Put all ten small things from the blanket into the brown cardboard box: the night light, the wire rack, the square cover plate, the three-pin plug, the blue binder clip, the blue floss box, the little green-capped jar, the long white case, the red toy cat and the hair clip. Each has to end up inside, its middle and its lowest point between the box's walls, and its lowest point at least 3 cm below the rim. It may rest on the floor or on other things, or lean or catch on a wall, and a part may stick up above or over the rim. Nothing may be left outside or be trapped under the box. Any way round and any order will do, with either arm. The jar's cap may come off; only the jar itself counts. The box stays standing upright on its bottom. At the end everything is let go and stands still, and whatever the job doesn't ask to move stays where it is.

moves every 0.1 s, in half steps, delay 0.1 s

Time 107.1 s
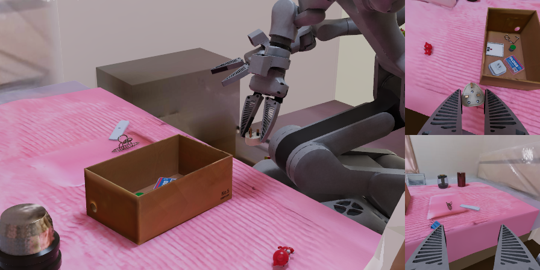C522 R516668785410536475472497596119e676617810 L536665644473588461419501559051e606533636

L430484476499508502490
L434492478500508500490
L434496478500508500490
L436498478500508500490
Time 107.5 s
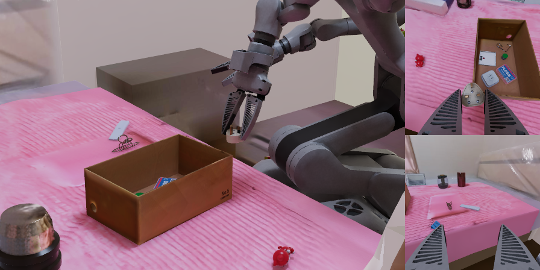C522 R516668785410536475472497596119e676617810 L523662639470588462422500563051e605533637

L436498478500510500490
L433500479500510500490
L434502478500508500490
L434504478500508500490
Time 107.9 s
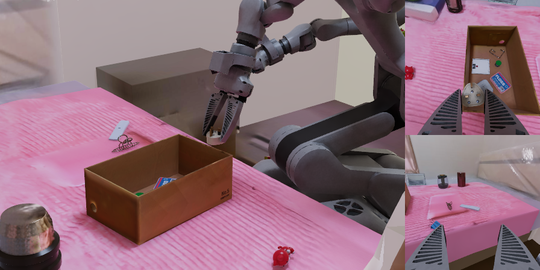C522 R516668785410536475472497596119e676617810 L510661634468588464426501568051e600534638

L436512478500508500490
L437518479499508502490e464530502
L439526479499506502490e461536498
L444536479500506500490
